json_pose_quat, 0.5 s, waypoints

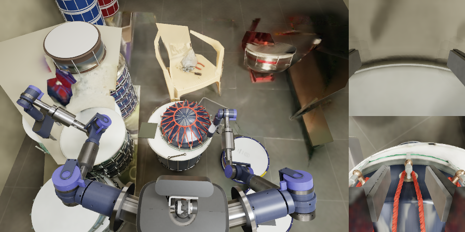R 540 -211 604, 3 3 -100, -87 50 -1, 36. L 384 759 885, -1 -1 -100, 100 1 -1, 90. Camera -119 16 2027, 49 3 -87, 4 -100 -1
{"right": {"position": [0.540, -0.211, 0.604], "rotation": [0.021, -0.499, 0.866, 0.004], "gripper": 0.036}, "left": {"position": [0.384, 0.759, 0.885], "rotation": [0.001, 0.704, 0.710, -0.005], "gripper": 0.090}}

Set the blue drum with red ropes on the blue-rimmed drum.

{"right": {"position": [0.539, -0.212, 0.603], "rotation": [0.017, -0.500, 0.866, 0.006], "gripper": 0.035}, "left": {"position": [0.409, 0.649, 0.935], "rotation": [-0.037, 0.800, 0.599, 0.032], "gripper": 0.035}}
